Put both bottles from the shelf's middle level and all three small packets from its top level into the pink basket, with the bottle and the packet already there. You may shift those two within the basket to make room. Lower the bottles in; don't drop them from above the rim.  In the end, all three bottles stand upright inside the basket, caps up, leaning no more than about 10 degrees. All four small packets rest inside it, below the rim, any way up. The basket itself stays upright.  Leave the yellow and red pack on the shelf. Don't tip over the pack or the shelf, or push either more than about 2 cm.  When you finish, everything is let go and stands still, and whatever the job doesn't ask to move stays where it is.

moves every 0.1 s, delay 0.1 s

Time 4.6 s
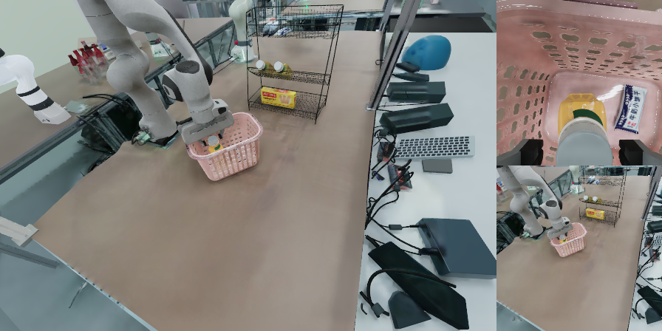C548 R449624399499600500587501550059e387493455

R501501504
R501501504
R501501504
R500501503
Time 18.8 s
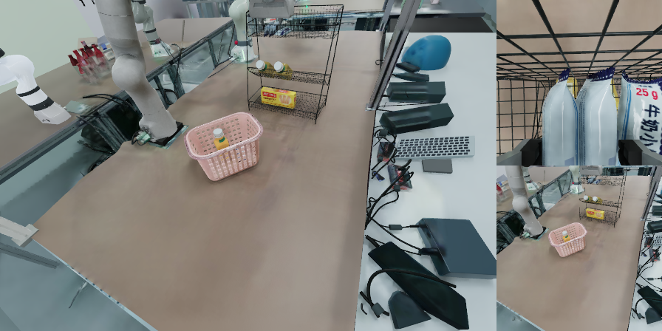C548 R520567516500600500585500447052e406501479

R501500500500500500495
R501500500500500500495
R501500500500500500495
R501500500500500500495
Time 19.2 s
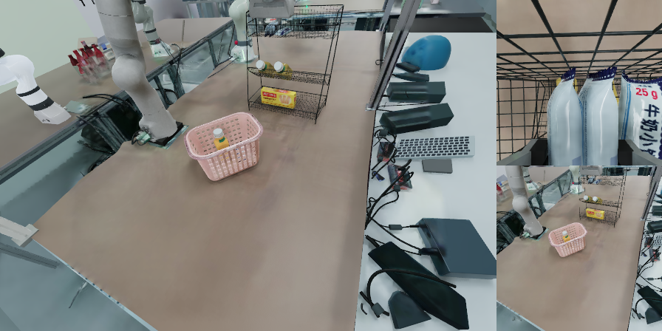C548 R520567516500600500585500447046e406501479

R501500500500500500495
R500500500500500500495
R500500500500500500495
R500500500500500500495
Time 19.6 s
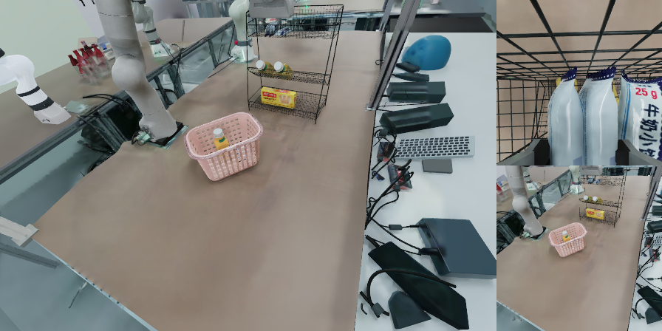C548 R520567516500600500585500447041e406501479

R500500500500500500508
hold
hold
hold
